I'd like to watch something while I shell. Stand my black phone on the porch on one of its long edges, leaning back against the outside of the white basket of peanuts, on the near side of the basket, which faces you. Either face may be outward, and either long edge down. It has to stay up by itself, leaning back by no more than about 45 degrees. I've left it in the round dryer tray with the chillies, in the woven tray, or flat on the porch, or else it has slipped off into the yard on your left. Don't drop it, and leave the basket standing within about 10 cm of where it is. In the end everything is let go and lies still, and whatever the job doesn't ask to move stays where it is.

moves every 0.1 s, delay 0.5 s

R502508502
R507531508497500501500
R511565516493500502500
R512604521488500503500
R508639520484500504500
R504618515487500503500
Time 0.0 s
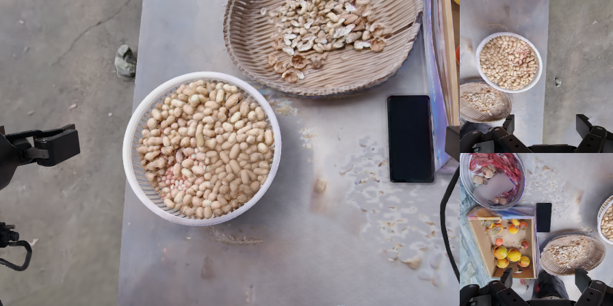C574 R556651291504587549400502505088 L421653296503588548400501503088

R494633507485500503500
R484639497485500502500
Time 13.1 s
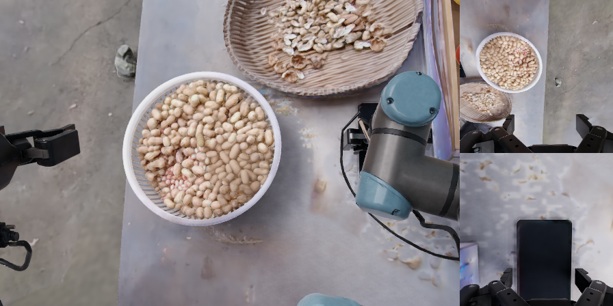C574 R537755313500600502400500504088 L421653296503588548400501503088

hold
hold
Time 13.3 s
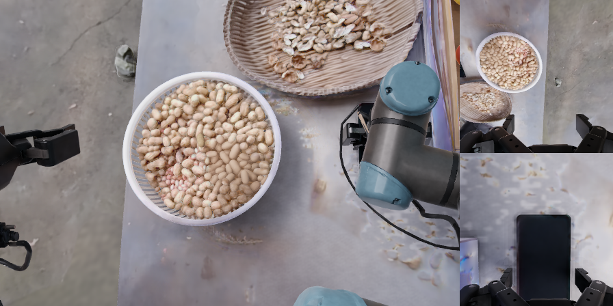C574 R537755314500600500400500504088 L421653296503588548400501503088

R500501500
R500502500
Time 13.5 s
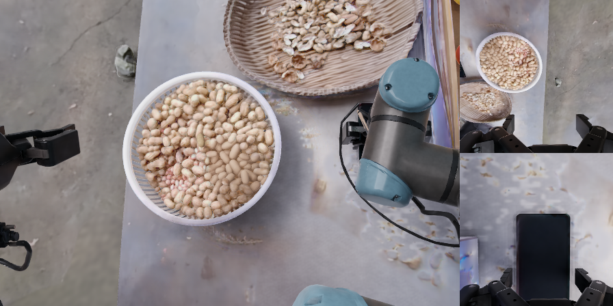C574 R537755314500600500400500504088 L421653296503588548400501503088

R500503500
R500504499
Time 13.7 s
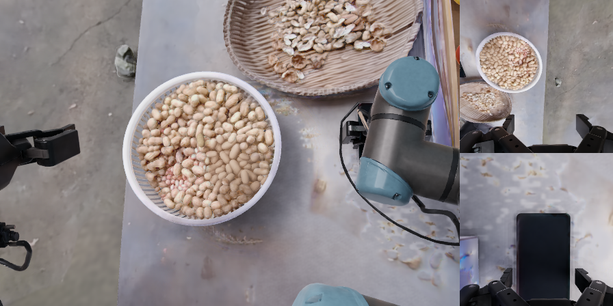C574 R537755314500600499400500504088 L421653296503588548400501503088

R499504499
R499503499
R499503499
R499504499
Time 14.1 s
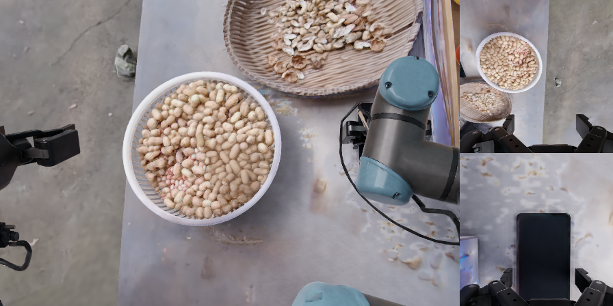C574 R537755314500600499400500504088 L421653296503588548400501503088

R500504499
R500504499
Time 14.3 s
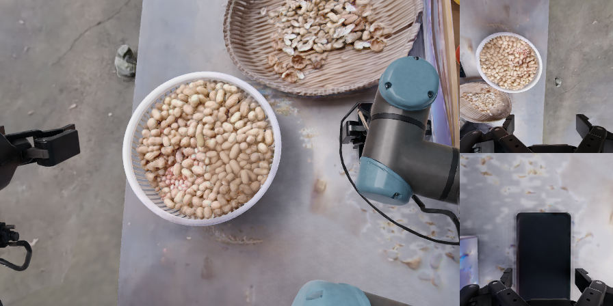C574 R537756314500600500400500504088 L421653296503588548400501503088

R500504499
R500504500
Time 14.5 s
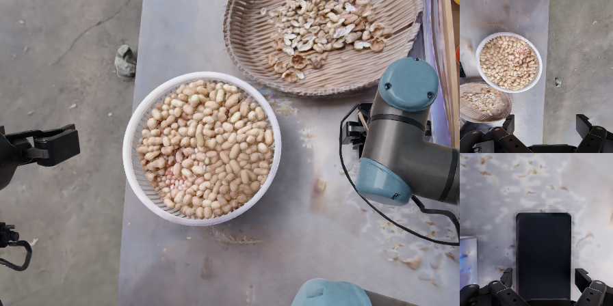C574 R537756314500600500400500503088 L421653296503588548400501503088

R500504500
R500505500
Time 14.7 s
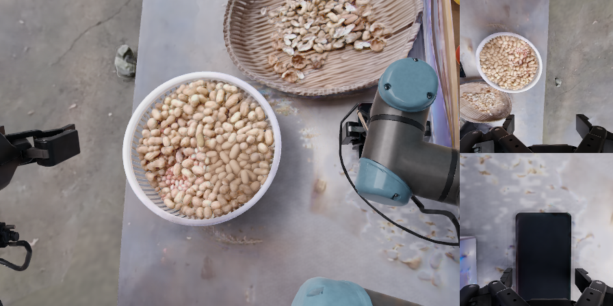C574 R537757314500600500400500503088 L421653296503588548400501503088

R500504499
R500503499
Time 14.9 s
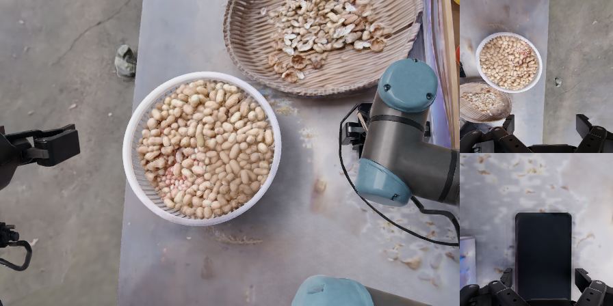C574 R537757314500600500400500503088 L421653296503588548400501503088

R500502499
hold
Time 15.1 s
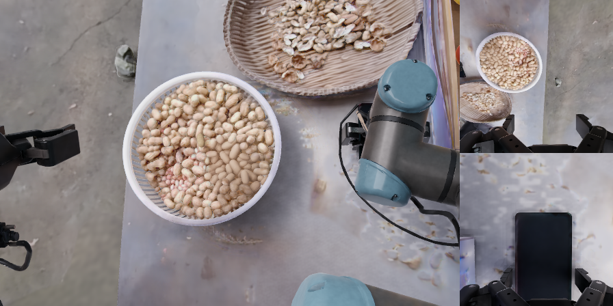C574 R537758314500600500400500503088 L421653296503588548400501503088

hold
R500500500501500501460
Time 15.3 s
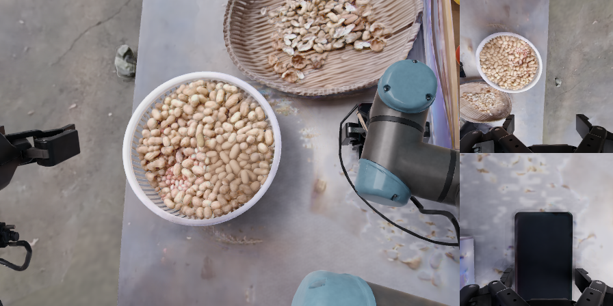C574 R537758314500600500400500503088 L421653296503588548400501503088

R500500500501500501460
R500500500500500501460
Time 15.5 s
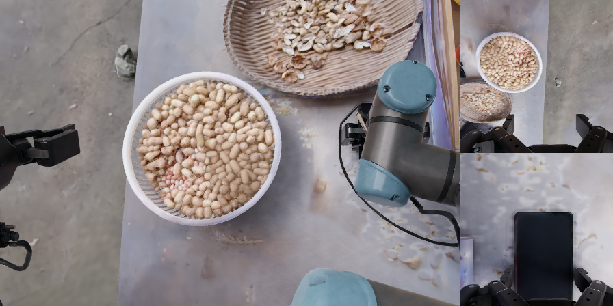C574 R537758314500600500400500503088 L421653296503588548400501503088

hold
R499500500500500500460
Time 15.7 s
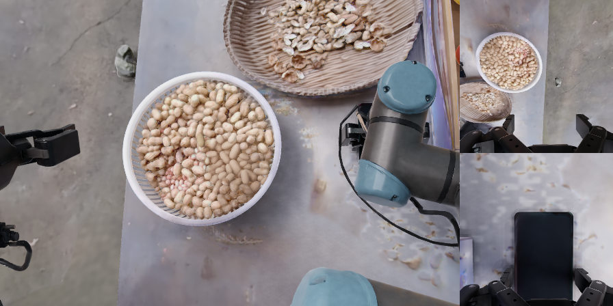C574 R537758314500600500400500503088 L421653296503588548400501503088

R500500500500500500460
R500500500500500500460
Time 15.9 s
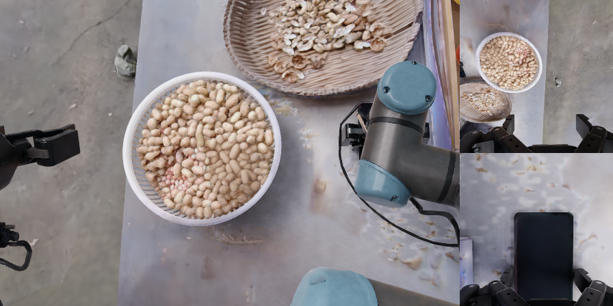C574 R537759314500600500400500504088 L421653296503588548400501503088

hold
hold
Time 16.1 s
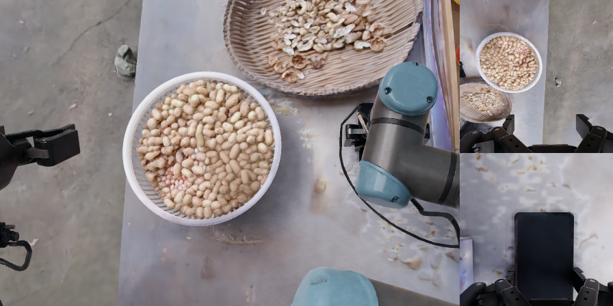C574 R537759314500600500400500503079 L421653296503588548400501503088

hold
hold
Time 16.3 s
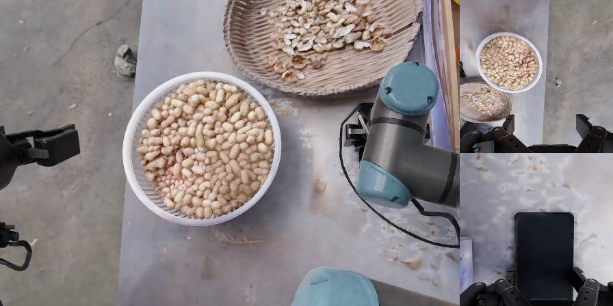C574 R537759314500600500400500503079 L421653296503588548400501503088

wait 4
R500488499
R500475499
R493455495501503501490
R486439492503506503490
R476438485505511506490
R467443479508516509490
R464453477510520511490
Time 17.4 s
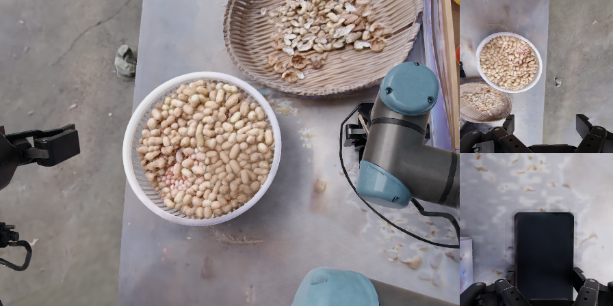C574 R537757313499600500400499504079 L421653296503588548400501503088

R463461476511524513490
R462465475512526514490
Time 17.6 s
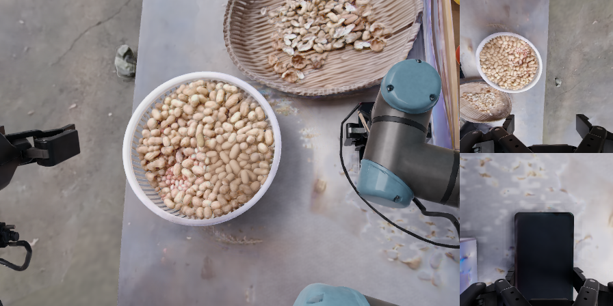C574 R536750313498600501400498506079 L421653296503588548400501503088

R461467475513528515490
R457465473513528515490
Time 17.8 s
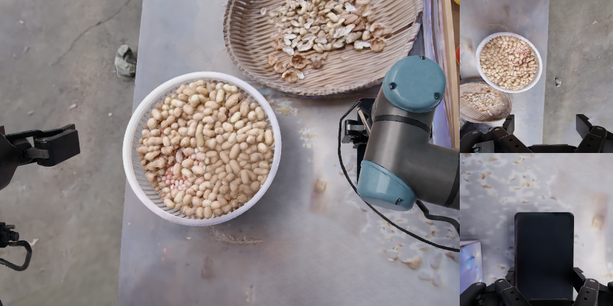C574 R534744311496600503401496509079 L421653296503588548400501503088

R454463470513529516490
R451461468513528516490
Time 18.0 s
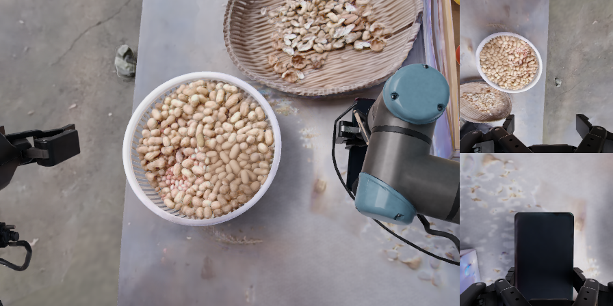C574 R529739308492599508402490518079 L421653296503588548400501503088

R449460466513528516490
R448460466514528516490
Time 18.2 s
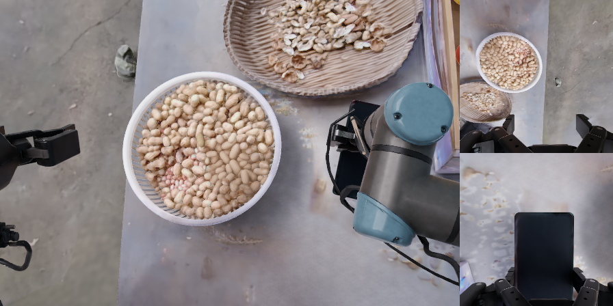C574 R525735305487598514405483528079 L421653296503588548400501503088

R447460465514528516490
R447459465514529516490
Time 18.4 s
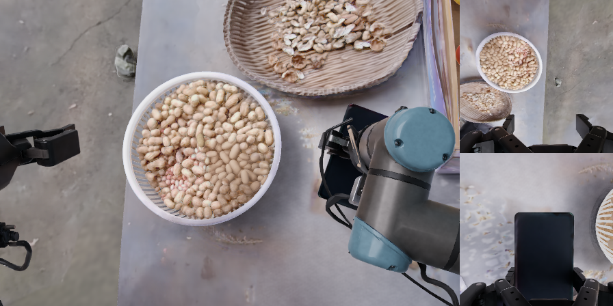C574 R518730301482596523412474540079 L421653296503588548400501503088

R447459465514529516490
R448459464513528516490
